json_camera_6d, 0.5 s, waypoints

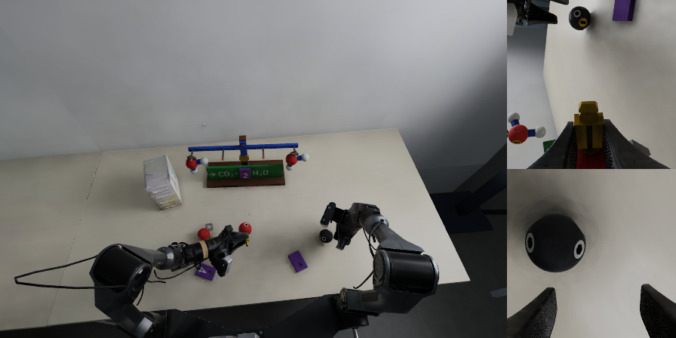R 311 216 954, 0 41 91, 46 -81 36, 64. L -33 231 894, 86 -13 50, -24 76 61, 19. Camera 983, -3 -56 -83
{"right": {"position": [0.311, 0.216, 0.954], "rotation": [-0.886, -0.422, 0.189, 0.463, -0.808, 0.364], "gripper": 0.064}, "left": {"position": [-0.033, 0.231, 0.894], "rotation": [0.457, 0.640, -0.617, -0.243, 0.758, 0.606], "gripper": 0.019}}

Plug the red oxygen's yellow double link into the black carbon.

{"right": {"position": [0.275, 0.223, 0.943], "rotation": [-0.853, -0.517, 0.073, 0.480, -0.724, 0.496], "gripper": 0.064}, "left": {"position": [-0.033, 0.231, 0.894], "rotation": [0.459, 0.640, -0.617, -0.242, 0.758, 0.606], "gripper": 0.000}}
